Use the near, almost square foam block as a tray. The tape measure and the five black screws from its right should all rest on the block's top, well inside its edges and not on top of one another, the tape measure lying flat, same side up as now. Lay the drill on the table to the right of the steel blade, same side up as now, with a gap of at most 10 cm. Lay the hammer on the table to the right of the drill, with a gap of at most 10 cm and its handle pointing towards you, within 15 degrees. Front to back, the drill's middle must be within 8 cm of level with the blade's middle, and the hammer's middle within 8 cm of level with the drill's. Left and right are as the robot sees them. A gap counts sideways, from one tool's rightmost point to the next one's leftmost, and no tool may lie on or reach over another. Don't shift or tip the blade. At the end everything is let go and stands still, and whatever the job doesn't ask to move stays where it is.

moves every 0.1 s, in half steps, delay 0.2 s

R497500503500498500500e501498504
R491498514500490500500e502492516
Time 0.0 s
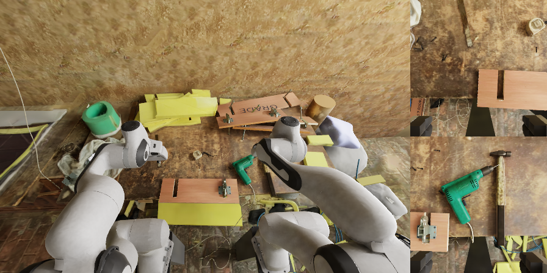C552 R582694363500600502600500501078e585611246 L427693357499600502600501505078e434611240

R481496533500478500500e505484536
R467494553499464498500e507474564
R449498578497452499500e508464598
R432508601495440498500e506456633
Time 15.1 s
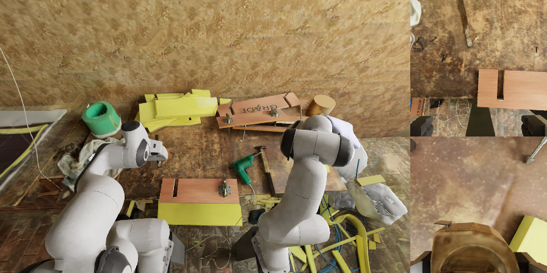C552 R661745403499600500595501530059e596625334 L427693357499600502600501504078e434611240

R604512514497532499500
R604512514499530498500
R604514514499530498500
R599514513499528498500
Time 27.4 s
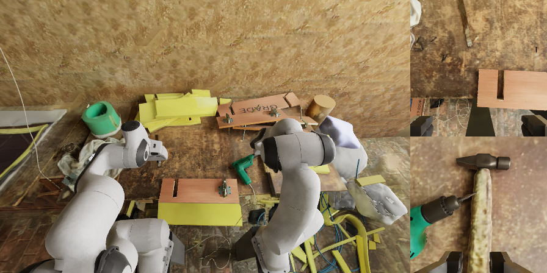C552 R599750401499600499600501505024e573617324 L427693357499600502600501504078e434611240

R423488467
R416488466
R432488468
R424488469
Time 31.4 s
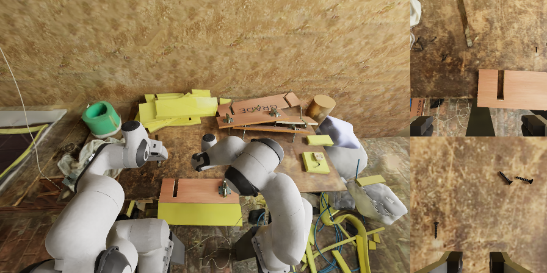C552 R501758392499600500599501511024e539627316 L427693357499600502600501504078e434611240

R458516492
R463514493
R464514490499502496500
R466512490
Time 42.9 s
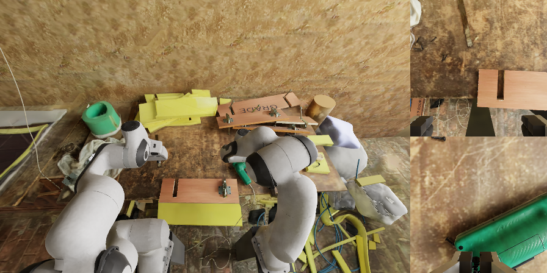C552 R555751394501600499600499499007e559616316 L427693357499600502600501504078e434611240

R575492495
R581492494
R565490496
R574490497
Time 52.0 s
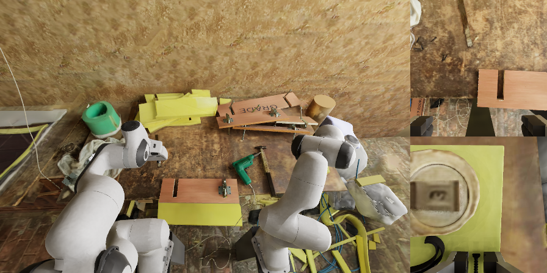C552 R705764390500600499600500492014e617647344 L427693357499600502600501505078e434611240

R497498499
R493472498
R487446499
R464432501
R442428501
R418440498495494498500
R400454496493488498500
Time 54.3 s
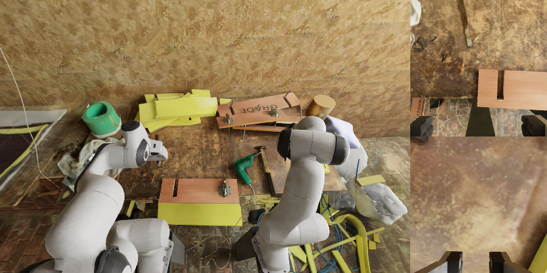C552 R646751400497600500594503535023e590623333 L427693357499600502600501505078e434611240

R408492499500474494500
R409492499500474494500
R410492500500474494500
R410492500502474493500
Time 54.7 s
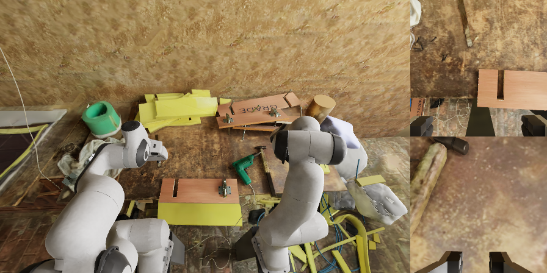C552 R631751402497600499589503546023e586621331 L427693357499600502600501505078e434611240

R410492500502474493500
R410492500502474493500
R410492500502474493500
R411492502502476493500
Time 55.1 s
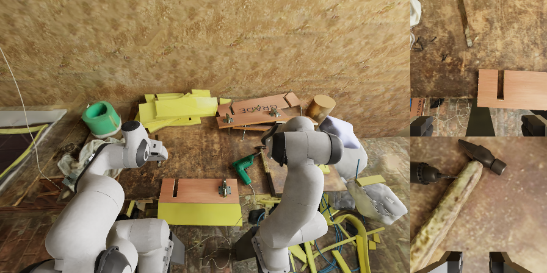C552 R617751404497600499582503557023e582619329 L427693357499600502600501505078e434611240

R411492502502476493500
R411492502502476493500
R412492504502478493500
R410494505502478493500
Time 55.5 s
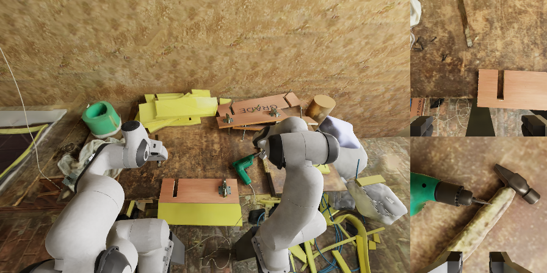C552 R603751406497600499574503568023e578619327 L427693357499600502600501505078e434611240

R410494505502478493500
R410494507502478493500
R413496508503478492500
R414498510504478494500
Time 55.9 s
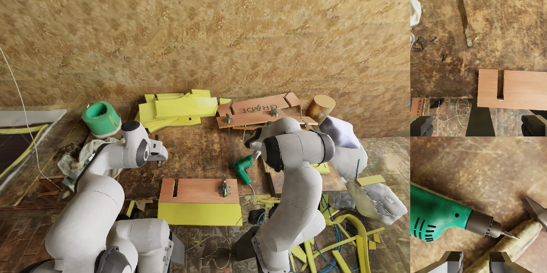C552 R588751407497600498565503576023e574618327 L427693357499600502600501505078e434611240

R413500514504478494500
R414502516504476494500
R414506520503476492500
R414510522503476492500
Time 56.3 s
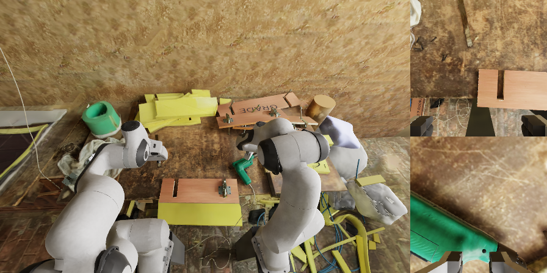C552 R572751408497600498554503584023e570618326 L427693357499600502600501505078e434611240

R414516522503476492500
R413524525501476491500
R414530527501476491500
R415536529501476491500
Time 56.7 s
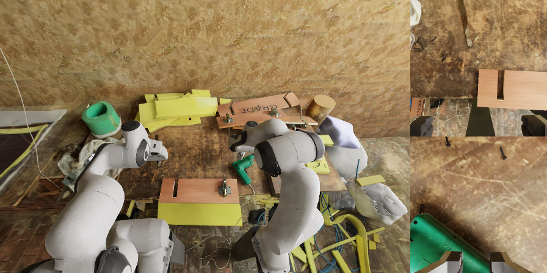C552 R560750409496600499545502589023e567619326 L427693357499600502600501505078e434611240

R415538531501476491500
R415540531501474491500
R415540531501474491500
R415540529501472491500
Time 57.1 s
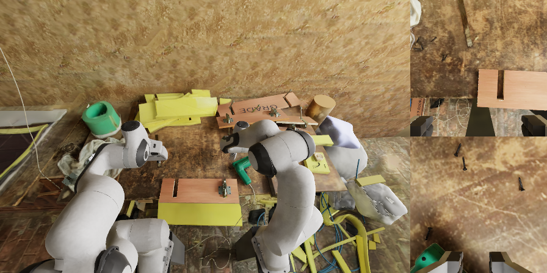C552 R546753411496600499534502594023e562622327 L427693357499600502600501505078e434611240

R419540529501474491500
R429536527501476491500
R441534525501480491500
R463528521501486491500
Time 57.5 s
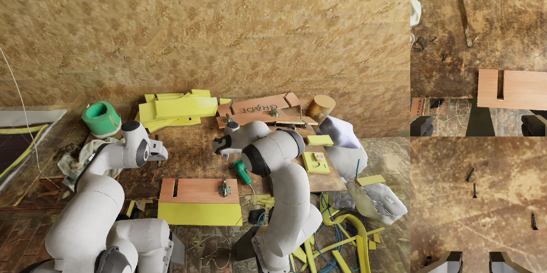C552 R533756413496600500523501597023e557626330 L427693357499600502600501505078e434611240

R471526520501490491500
R475524518501492491500
R474522516501492491500
R474522516501494491500
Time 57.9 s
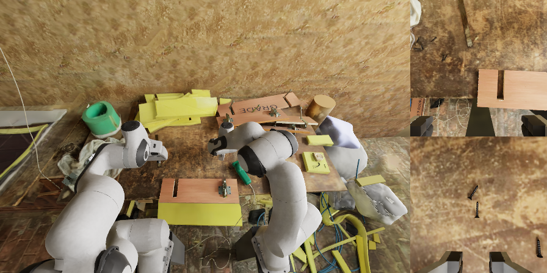C552 R528758414497600500519501598023e555628332 L427693357499600502600501505078e434611240

R475522514501494491500
R476522516501496491500
R478522515501496491500
R478522515501498491500
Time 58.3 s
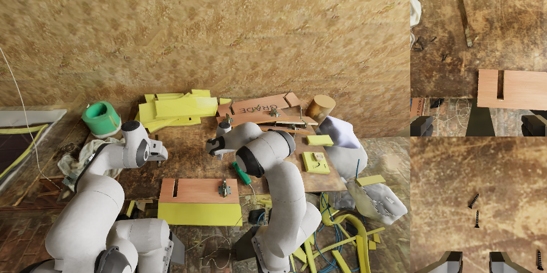C552 R524758415497600499516501599023e553630332 L427693357499600502600501505078e434611240

R484520513501498491500
R490520513501498491500
R494518511501500491500
R495516510501500491500
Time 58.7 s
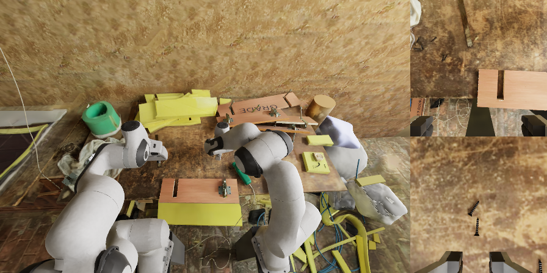C552 R522759415497600499515501599023e552631333 L427693357499600502600501505078e434611240

R495516510501500491500
R495516510502500493500
R497516510502500493500
R498512507
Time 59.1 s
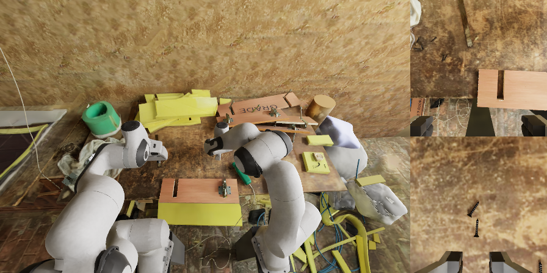C552 R522760416498600499515501599023e552632333 L427693357499600502600501505078e434611240

R500506506
hold
R503496501
R504494499
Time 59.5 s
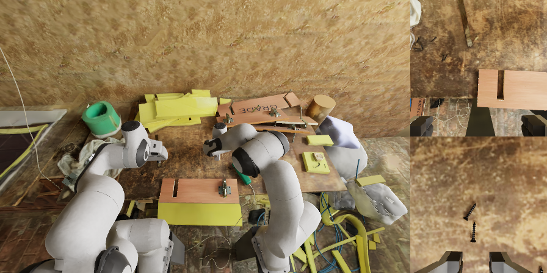C552 R521762417501600499515500599023e550633334 L427693357499600502600501505078e434611240

R503496497
R500496496
R500496496
R500496496
R500496496
R501496497
R501496497
R497510493500504500500
R495522491500508500500
R494526490500508500500
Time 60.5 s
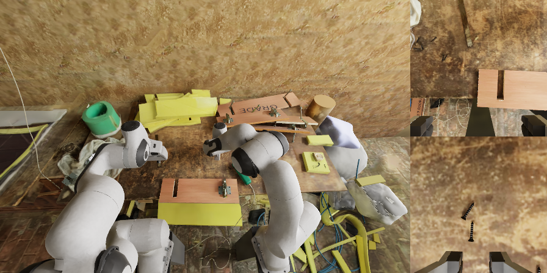C552 R521762417501600500515500599023e550634334 L427693357499600502600501505078e434611240

R495534491500508500500
R496538495501508502500
R497538497501506502500
R496536501503504503500
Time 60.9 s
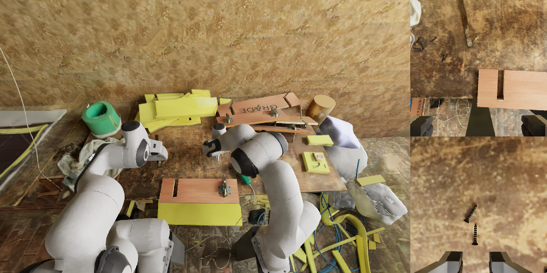C552 R521764415502600498519501598023e549634334 L427693357499600502600501505078e434611240

R495536504503504503500
R493530505504504505500
R491528505504504505500
R491528505504502505500
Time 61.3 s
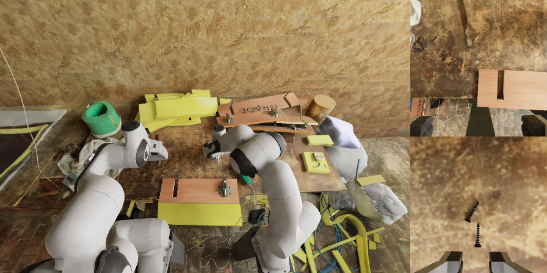C552 R521767415503600498520501598023e549636335 L427693357499600502600501505078e434611240

R490526506504502505500
R490526506502502506500
R490524506502502506500
R490522506502502506500
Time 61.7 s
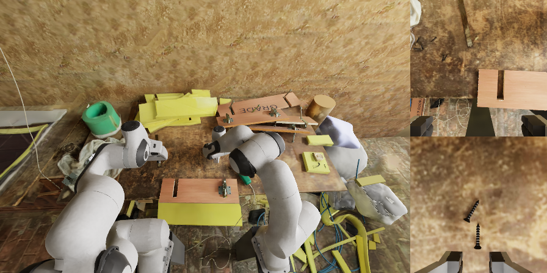C552 R522768414503600498520501598023e548636336 L427693357499600502600501505078e434611240

R488520509502502506500
R488518509504502505500
R488518509504502505500
R490516508502504506500
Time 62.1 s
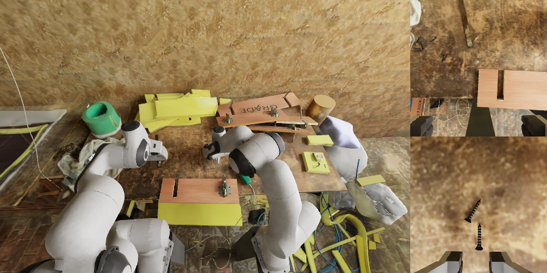C552 R521769414503600499520501598023e548637336 L427693357499600502600501505078e434611240

R494512507
R496506506
R500500504
R501498504
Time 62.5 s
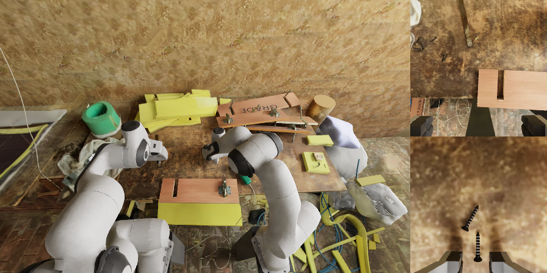C552 R520771415501600500522500598023e547639337 L427693357499600502600501505078e434611240

R503496501
R504496499
R504498499
R501498497
